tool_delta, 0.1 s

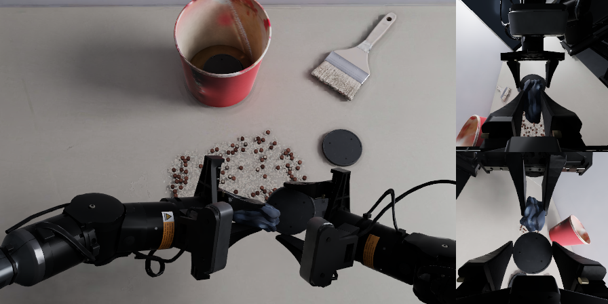R 85 696 205, -71 52 47, 13 -56 82, 74. L 29 658 189, 86 47 19, -13 56 -82, 26. Camera 850, -1 92 40, 100 1 0

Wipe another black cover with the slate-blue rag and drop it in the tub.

R500500500500500500459 L494498517499499501474
